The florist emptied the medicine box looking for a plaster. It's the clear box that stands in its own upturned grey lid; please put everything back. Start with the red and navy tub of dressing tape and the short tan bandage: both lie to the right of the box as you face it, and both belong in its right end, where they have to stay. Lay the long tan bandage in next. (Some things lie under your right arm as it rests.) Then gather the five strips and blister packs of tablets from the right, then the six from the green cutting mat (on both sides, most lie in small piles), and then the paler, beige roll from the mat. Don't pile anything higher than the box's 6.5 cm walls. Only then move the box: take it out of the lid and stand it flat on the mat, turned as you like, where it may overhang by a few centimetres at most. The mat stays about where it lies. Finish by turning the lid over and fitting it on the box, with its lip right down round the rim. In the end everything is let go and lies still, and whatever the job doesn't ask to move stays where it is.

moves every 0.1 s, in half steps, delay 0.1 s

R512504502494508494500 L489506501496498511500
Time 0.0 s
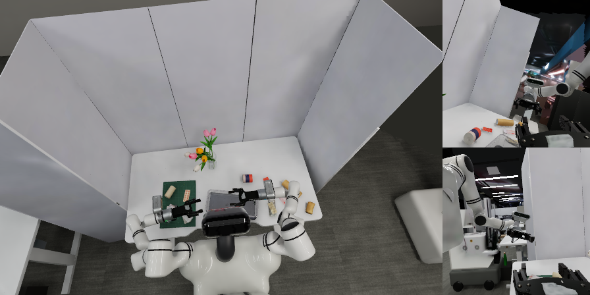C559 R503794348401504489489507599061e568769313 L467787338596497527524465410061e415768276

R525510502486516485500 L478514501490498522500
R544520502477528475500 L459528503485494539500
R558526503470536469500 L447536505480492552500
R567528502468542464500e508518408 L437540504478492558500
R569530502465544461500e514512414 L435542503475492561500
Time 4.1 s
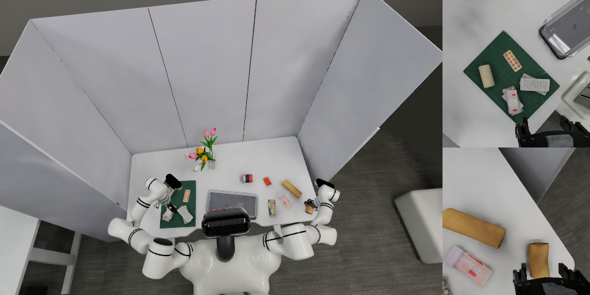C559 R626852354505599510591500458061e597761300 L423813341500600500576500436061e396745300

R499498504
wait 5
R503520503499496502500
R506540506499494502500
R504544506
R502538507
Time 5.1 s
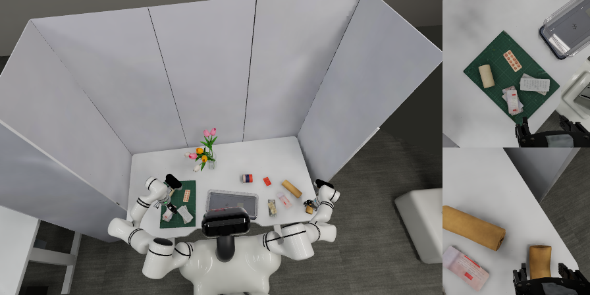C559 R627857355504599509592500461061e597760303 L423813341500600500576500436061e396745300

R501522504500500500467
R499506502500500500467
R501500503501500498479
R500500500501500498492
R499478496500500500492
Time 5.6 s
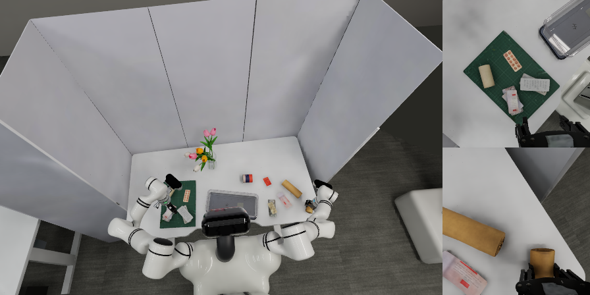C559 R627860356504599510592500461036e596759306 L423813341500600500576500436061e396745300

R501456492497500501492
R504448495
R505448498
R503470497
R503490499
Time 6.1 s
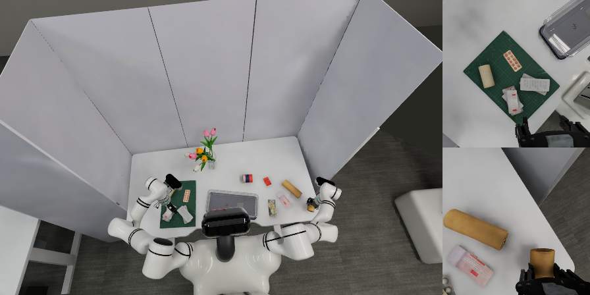C559 R627850356503600509592501461036e598759302 L423813341500600500576500436061e396745300

hold
hold
hold
R479498499501490496490
R457494502504476493490
R416490503506456489490
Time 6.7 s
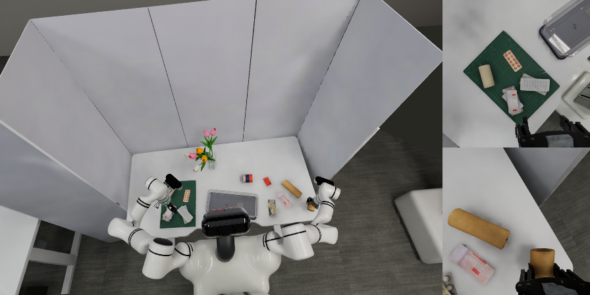C559 R625848356505599511594499466036e597760300 L423813341500600500576500436061e396745300

R392486501506442487490
R373484506508434488490
R376480504510434484490
R375480508510434484490
R375480508509434486490
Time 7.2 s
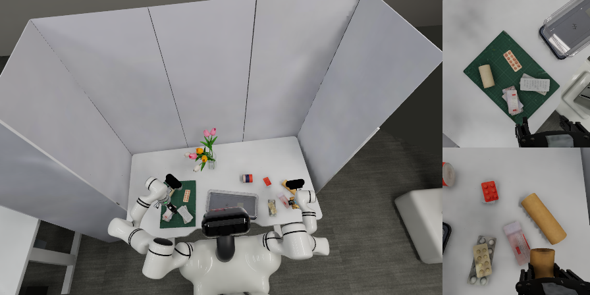C559 R596844358509597522597486521036e589768288 L423813341500600500576500436061e396745300

R377478509511434487490
R377478509511434485490
R378476511510434484490
R377474513510434484490e512496534
R376474517511434485490e516492552
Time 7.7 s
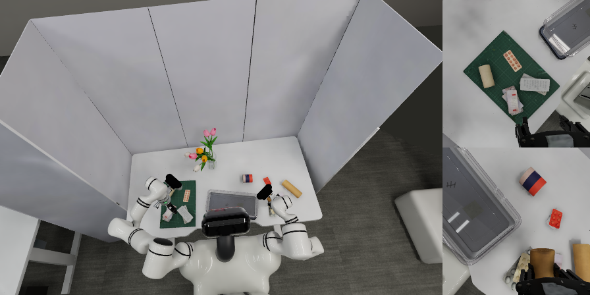C559 R563839360504594534564471571036e584770286 L423813341500600500576500436061e396745300

R382472519512432483490
R388488519511436485490
R385504516511438487490
R431544510507464492490e500492544
R471576509504488499490e514484539
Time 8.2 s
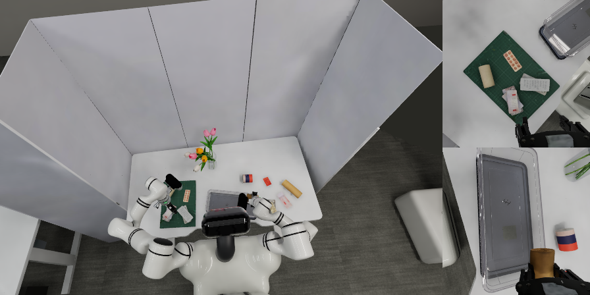C559 R534838363494591542513459590036e583769299 L423813341500600500576500436061e396745300

R509584510501496496490
R509576510
R502558507e508482545
R504540508e505482542
R502516511503496499514
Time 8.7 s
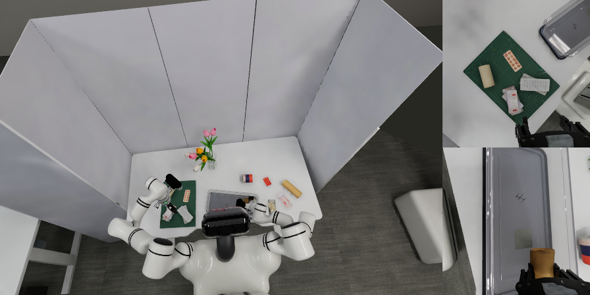C559 R533857363494591542511459590036e585766307 L423813341500600500576500436061e396745300

R501502504503498499507
R497498501
Re502494511
R497498503e502494511
R499498504
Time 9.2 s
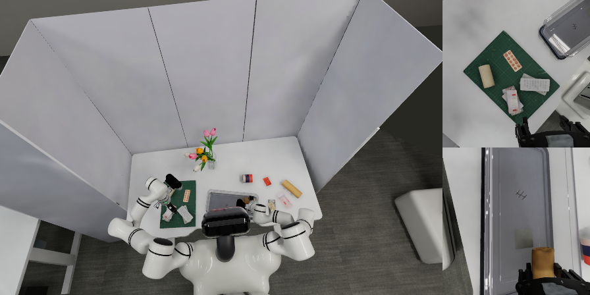C559 R534858364494590543510458590043e585765310 L423813341500600500576500436061e396745300

hold
hold
R501482492497500501500
R501464484
R502432488478498501500
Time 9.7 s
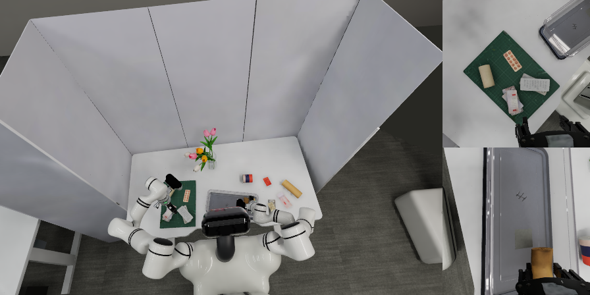C559 R533855363493590542509458590043e586762312 L423813341500600500576500436061e396745300

R505410491457496502500e523424599
R503412547471492505518e514420596
R509434585489492502518
R513468610510494501511
R507486623526494505500
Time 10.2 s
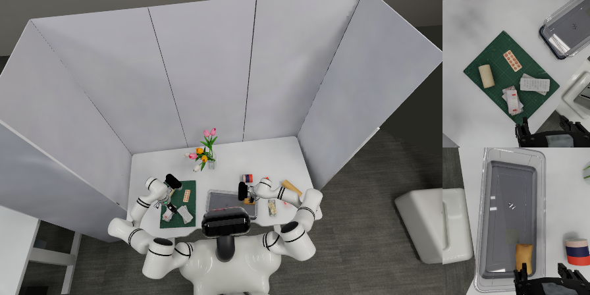C559 R534838372489597523504477597059e590750328 L423813341500600500576500436061e396745300

R509506611527496503500
R508516602525496502500
R499526565514496503500e478522497
R497530533e477522494
R495522509
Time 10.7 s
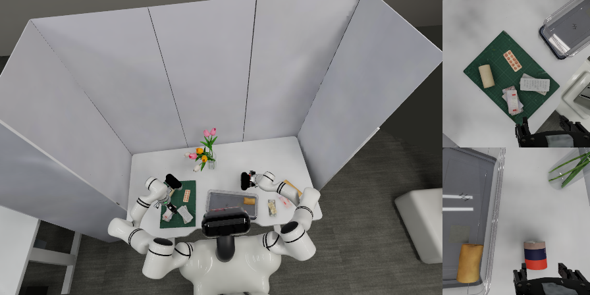C559 R536841396485591540500460592060e587750329 L423813341500600500576500436061e396745300

R498508499
hold
hold
hold
R494514506502502501500
R490530511
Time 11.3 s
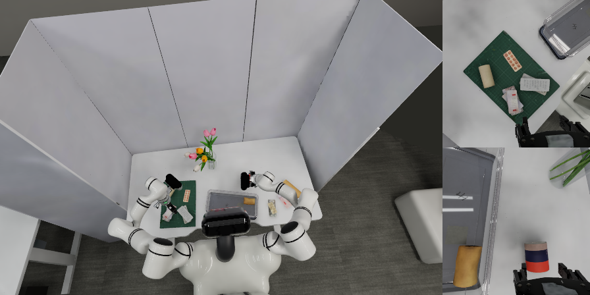C559 R535843396485591540501460592060e585752329 L423813341500600500576500436061e396745300

R489540515
R490542518
R488544517
R489544515
R487536513
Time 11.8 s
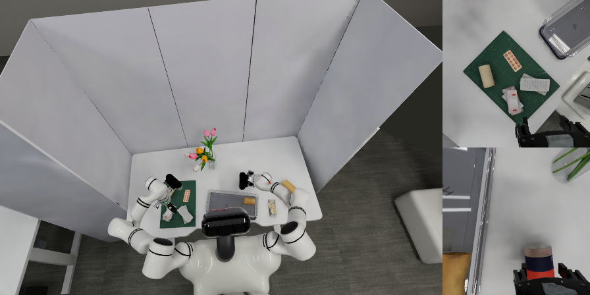C559 R534853401485590540502459591060e577755330 L423813341500600500576500436061e396745300

R490528511
R492514506500500500483
R496504501500500500483
R497500501500500500489
R499500502500500500489
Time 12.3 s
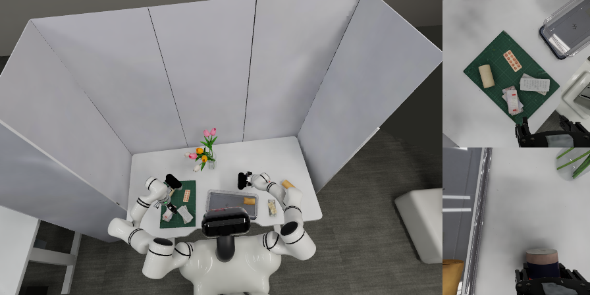C559 R533858403485590540502460592055e572756331 L423813341500600500576500436061e396745300

R503478492500500500489
R506458481
R516452478
R522456480
R517476489
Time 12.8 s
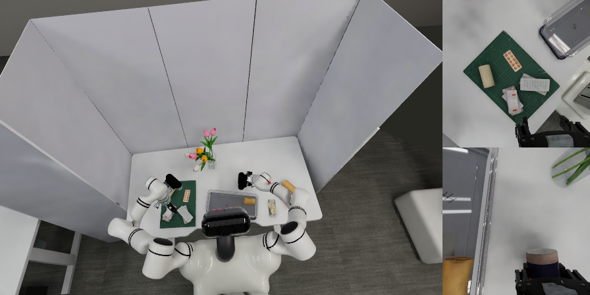C559 R532850399484590540502460592055e578754330 L423813341500600500576500436061e396745300

R511494498e505506491
R508502501e498508493
R499502496
R503502497
hold
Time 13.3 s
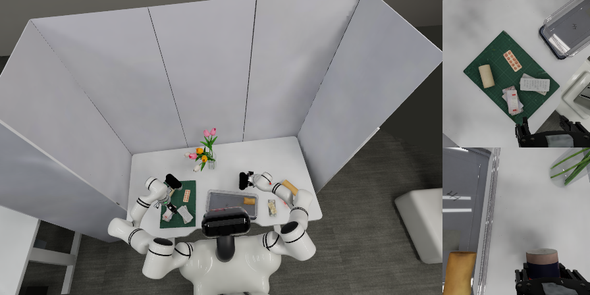C559 R534848399485590540502460591055e581755328 L423813341500600500576500436061e396745300

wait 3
R500492487501514498490
R500482475501526498490
R490466454501540498490
R493456441501558498490
R488452430503562499490
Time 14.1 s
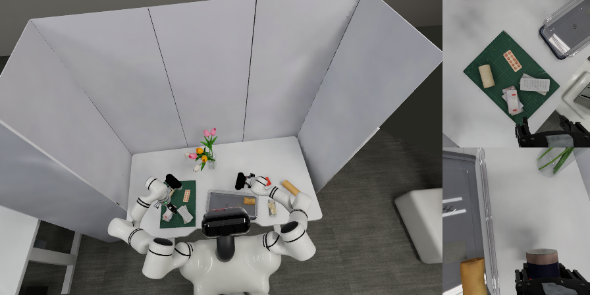C559 R535843392498590543526459588055e578758326 L423813341500600500576500436061e396745300

R489452427503564499490
R487460426501566498490
R482464428501566498490e416506511
R481474426501566498490e417496514
R488480430501564496490
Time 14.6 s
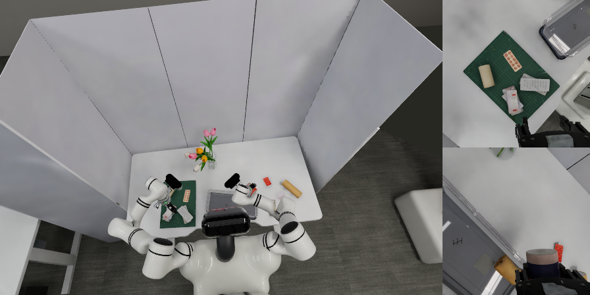C559 R535833373526590536573458553055e562764323 L423813341500600500576500436061e396745300

R488488428501566496490
R485494425499566497490
R485514427499562497490e454470529
R492526438501558496490
R498554468501532496490
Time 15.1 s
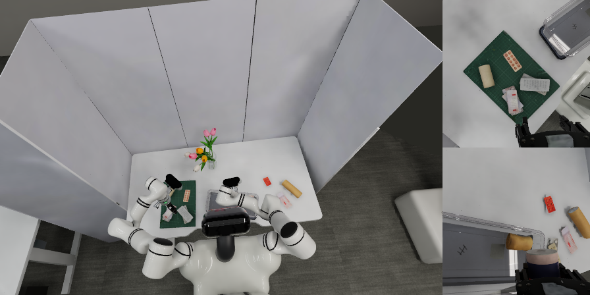C559 R533833354544589514589455500055e546761325 L423813341500600500576500436061e396745300

R496580488500508500490
R498584495
R499578497
R498558499e466466520
R497538503
